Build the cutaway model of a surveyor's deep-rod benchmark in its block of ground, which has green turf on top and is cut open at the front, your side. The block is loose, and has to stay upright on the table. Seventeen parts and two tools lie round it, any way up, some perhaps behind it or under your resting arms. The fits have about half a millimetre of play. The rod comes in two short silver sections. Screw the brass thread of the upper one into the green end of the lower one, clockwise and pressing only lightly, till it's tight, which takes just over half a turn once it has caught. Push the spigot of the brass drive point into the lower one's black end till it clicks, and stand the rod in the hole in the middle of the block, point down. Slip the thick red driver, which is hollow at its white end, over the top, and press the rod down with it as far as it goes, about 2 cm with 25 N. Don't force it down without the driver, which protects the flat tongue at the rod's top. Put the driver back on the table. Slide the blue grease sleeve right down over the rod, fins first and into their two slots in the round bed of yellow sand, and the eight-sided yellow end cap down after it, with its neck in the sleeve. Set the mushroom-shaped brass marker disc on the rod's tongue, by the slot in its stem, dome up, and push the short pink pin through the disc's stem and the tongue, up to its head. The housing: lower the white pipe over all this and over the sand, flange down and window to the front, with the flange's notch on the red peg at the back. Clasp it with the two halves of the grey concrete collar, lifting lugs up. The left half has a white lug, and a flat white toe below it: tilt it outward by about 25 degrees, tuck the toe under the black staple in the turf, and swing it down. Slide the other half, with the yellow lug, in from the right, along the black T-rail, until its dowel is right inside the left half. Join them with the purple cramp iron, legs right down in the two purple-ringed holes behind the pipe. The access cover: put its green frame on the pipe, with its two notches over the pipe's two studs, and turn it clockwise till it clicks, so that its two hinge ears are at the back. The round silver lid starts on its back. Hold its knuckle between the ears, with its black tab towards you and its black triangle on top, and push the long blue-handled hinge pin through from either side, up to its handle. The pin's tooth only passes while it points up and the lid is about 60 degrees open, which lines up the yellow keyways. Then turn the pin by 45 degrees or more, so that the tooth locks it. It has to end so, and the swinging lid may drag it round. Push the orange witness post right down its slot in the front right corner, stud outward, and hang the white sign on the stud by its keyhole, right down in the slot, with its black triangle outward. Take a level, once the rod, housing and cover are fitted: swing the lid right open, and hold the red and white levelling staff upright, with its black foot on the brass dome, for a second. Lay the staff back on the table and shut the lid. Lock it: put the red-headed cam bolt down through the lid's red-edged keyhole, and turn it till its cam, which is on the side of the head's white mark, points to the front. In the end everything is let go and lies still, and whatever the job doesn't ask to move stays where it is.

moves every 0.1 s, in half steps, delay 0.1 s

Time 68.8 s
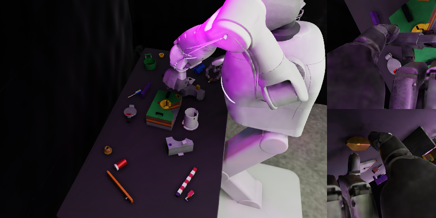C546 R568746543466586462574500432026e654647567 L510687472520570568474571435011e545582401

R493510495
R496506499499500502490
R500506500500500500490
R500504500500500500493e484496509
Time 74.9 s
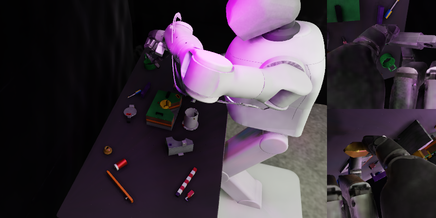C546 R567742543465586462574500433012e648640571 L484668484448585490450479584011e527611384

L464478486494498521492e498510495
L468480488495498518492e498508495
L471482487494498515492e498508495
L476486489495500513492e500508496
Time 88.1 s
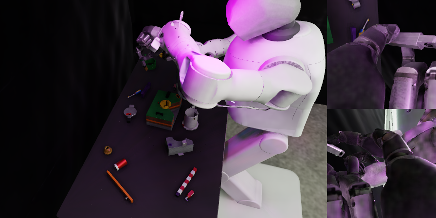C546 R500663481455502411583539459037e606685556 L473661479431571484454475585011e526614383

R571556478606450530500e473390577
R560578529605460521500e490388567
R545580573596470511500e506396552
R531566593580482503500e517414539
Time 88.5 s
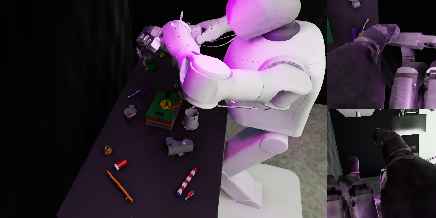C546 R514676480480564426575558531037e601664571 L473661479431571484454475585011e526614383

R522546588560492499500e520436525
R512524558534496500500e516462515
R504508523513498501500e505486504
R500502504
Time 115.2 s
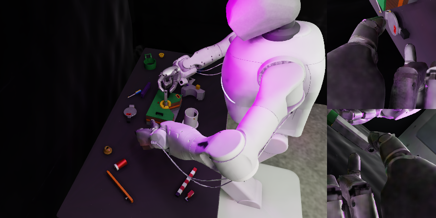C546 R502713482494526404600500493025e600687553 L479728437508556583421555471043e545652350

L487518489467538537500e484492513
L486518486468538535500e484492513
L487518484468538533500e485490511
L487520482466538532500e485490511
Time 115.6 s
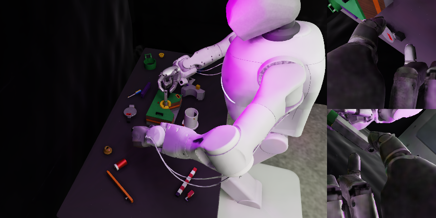C546 R502713482494526404600500493025e600687553 L476731435511576564404525486043e542650352

L487520478465538530500e487490512
L486518475465536530500e488490510
L483518472466536528500e488488510
L482518469465536525500e487488512
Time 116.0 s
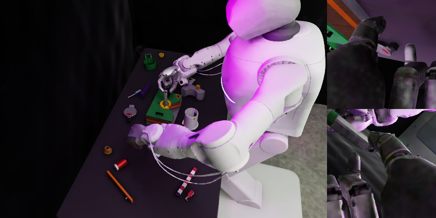C546 R502713482494526404600500493025e600687553 L473735430506592539401502510043e539648355

L481516465465534525500e489488511
L479514464465532523500e490488509
L478512462464532521500e490488509
L478508462464530521500e490488509
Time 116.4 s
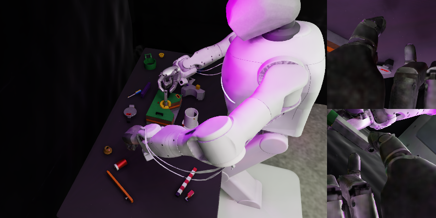C546 R502713482494526404600500493025e600687553 L468738423495599514407490536043e537645357

L476506461467528519500e493488508
L474504460468526518500e492488510
L474502460468524516500e493488508
L476500461471522515500e493490508
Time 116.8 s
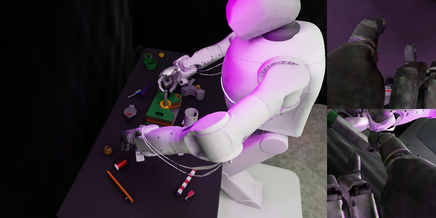C546 R502713482494526404600500493025e600687553 L463740414482598492418489557043e535643359

L477500464473520513500e493490506
L477498465473518513500e495492507
L478496468476516512500e496492505
L481494471479514509500e496492505
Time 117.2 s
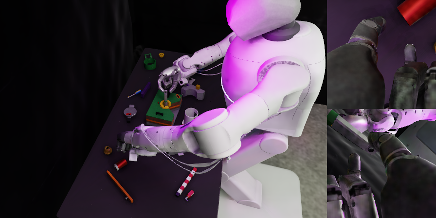C546 R502713482494526404600500493025e600687553 L458739407470592477428494569043e534641360

L482494474480514507500e496494505
L484494479485510507500e496496505
L487496482487508506500e497496503
L490498486490506505500e499498502
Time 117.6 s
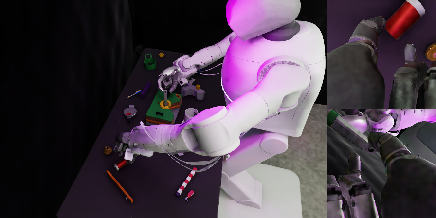C546 R502713482494526404600500493025e600687553 L455738403462587469435499576043e533639361

L495498492495502502500e499498502
L498500495e500498500
hold
hold
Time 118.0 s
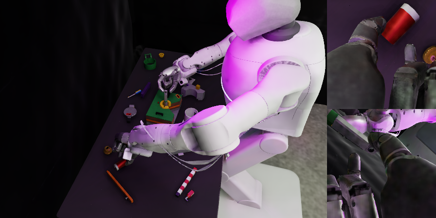C546 R502713482494526404600500493025e600687553 L454738401461586467436500577043e533639361

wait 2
L494510498498504499500
L490520498
L494522500500504500500
L494520500
L493518497e488502521
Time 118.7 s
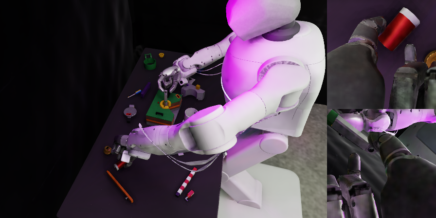C546 R502713482494526404600500493025e600687553 L452742400460585467438501578043e531641364

L496510500e489496517
L496508500
L494512498
L496512499
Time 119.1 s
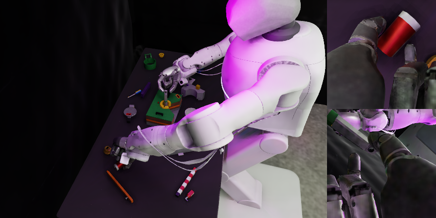C546 R502713482494526404600500493025e600687553 L451744400460585467438501578043e530642367

L497508501500500500488
L499504502500500500488
L499502502500500500492
hold
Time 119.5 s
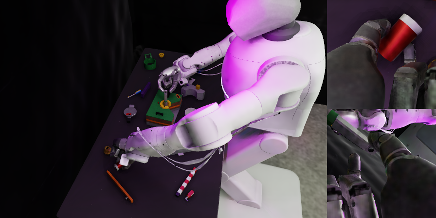C546 R502713482494526404600500493025e600687553 L451746400460585467438501578032e529643368

L500500500500500500471
L500500500500500500472e495492507
L500500500500500500477e495494507
L500500500500500500477
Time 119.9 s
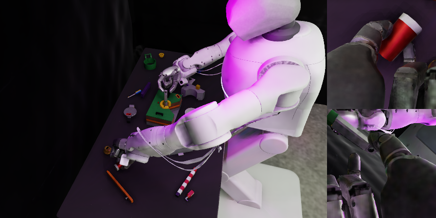C546 R502713482494526404600500493025e600687553 L451746400460585467438501578026e529643368

L501500498500500500477
L501488498
L500476500
L498470499
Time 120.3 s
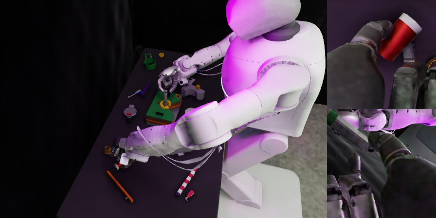C546 R502713482494526404600500493025e600687553 L451744400460585467438501578026e529642368

L501472498
L501482498
L499494497
hold
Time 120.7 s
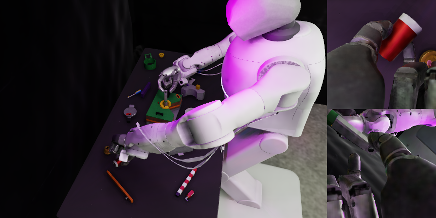C546 R502713482494526404600500493025e600687553 L451739400460585467438501578026e530639366

hold
hold
hold
hold
hold
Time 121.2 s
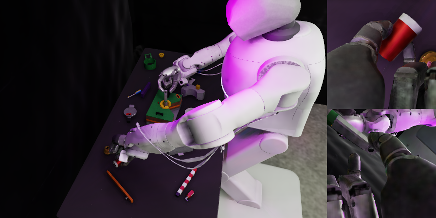C546 R502713482494526404600500493025e601687554 L451739400460585467438501578026e530638366

hold
R500496504503502499500e504496506
R502486516506506496500e513482522
R508472531510512491500e522466543
R516464536515514484500e531452554
R528462534516516480500e536442557
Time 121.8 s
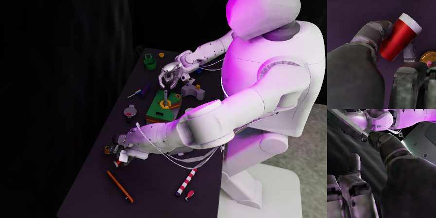C546 R503708486490531406599495488025e604682559 L451739400460585467438501578026e530638366

R538466529515516478500e539436554
R545474523513512477500e536438546
R542482514512508481500e528448532
R527492508509506488500e518468520
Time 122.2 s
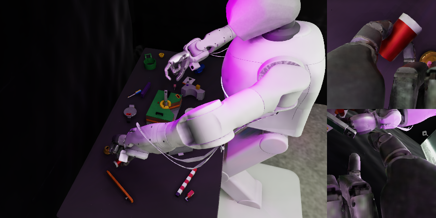C546 R511701491487543410595481477025e611670569 L451739400460585467438501578026e530638366

R511498504504502495500e508486507
hold
hold
hold
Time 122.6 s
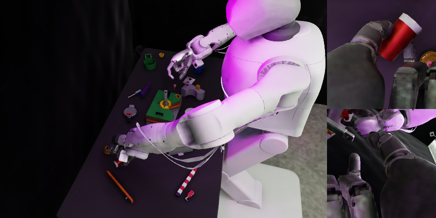C546 R514701491487545412594479475025e613666571 L451739400460585467438501578026e530639366

hold
L508502518507498498490e501502498
L528502562524494494490e505508493
L553496614545488487490e509516486
L571478656563480481490e514524480
L584448678573474477490e518528475
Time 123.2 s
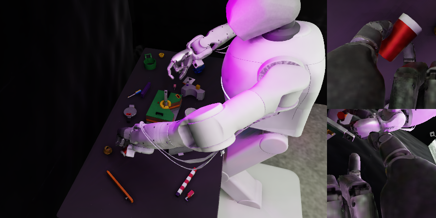C546 R514701491487545412594478475025e613666571 L459738419468594487432487572026e531641364

L589414677579472472490e521526472
L588384662579472468490e524526471
L585364637574472464490e527524469
L580358605566476463490e528520470
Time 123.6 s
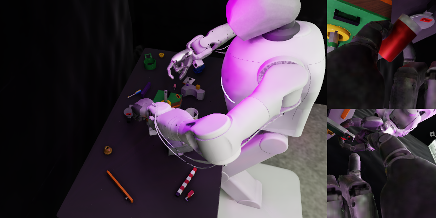C546 R514701491487545412594478475025e613666571 L478717455487591538414470542026e536646358

L572364575554482465490e527516474
L562384551543488471490e524512477
L550414532529492479490e517508483
L531450514516496487490e511504489
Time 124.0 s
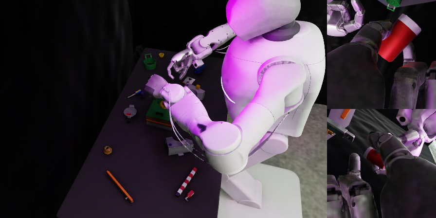C546 R514701491487545412594478475025e613666571 L493691471501572569404481521026e541649353

L509482504506498496490e504502495
hold
hold
hold
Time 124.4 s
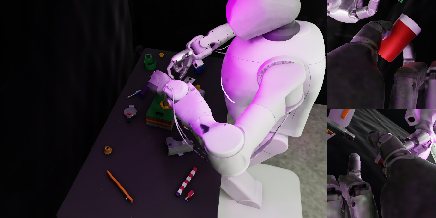C546 R514701491487545412594478475025e613666571 L495687472502569572403483519026e542651352

hold
L503506503503498497490e502508501
L513522511513494488490e502526505
L521540519523490479490e507544509
L524550520526488476490e511556511
L523546513524486477490e515552510
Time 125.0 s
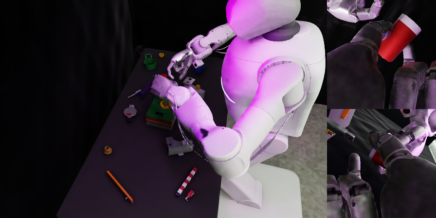C546 R514701491487545412594478475025e613666571 L498692475504559580401492511026e543656353

L515532506516490485490e512534507
L506514502507496494490e506514502
hold
hold
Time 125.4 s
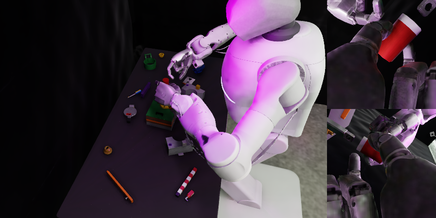C546 R514701491487545412594478475025e613666571 L500698476504551586400500505026e545663355

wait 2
L501508503499506502490
L501518503497510503490
L502524501497506503490
L500524500
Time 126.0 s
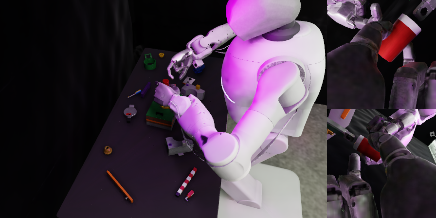C546 R514701491487546412594478475025e613666571 L500700476507552585400499509026e545663355

L500524500
L502524501
L502524501
L500522500
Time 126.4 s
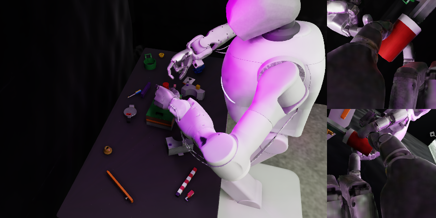C546 R514701491487545412594478475025e613666571 L500705476507552585400498509026e545665356

L500520500
L502516501
L502514501
L503514499
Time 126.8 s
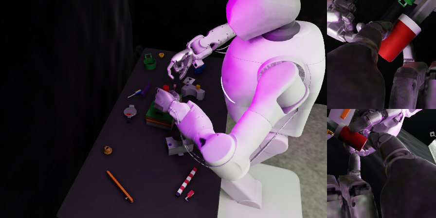C546 R514701491487546412594478475025e613666571 L500710476507552585400498509026e545666357

L501508498
L501510496
L503514497
L503516497
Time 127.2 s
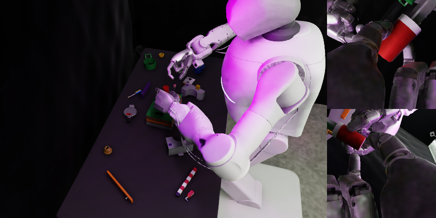C546 R514701491487546412594478475025e613666571 L500710476507551586401497510026e545667357

L503518497
L503520497
L504522495
L504522495
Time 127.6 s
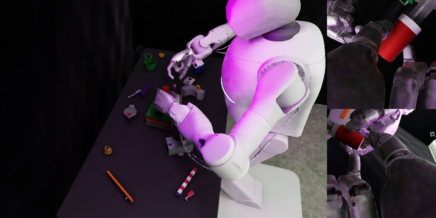C546 R514701491487545412594478475025e613666571 L500710476506551586401496510026e545668358

L504522495
L504522495
L504520495
L503520497
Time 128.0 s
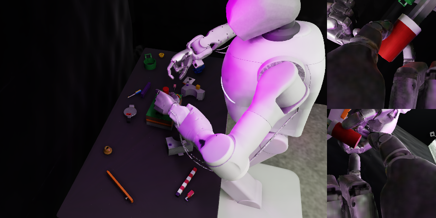C546 R514701491487546412594478475025e613666571 L500712476506551586401496510026e545668358

L503520497
L504522495
L504518495
L504518495
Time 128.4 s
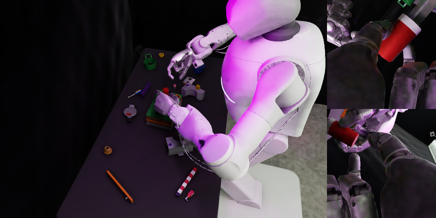C546 R514701491487546412594478475025e613666571 L500713476506551586401496510026e545669359

L503520497
L503522497
L504520495
L504518495
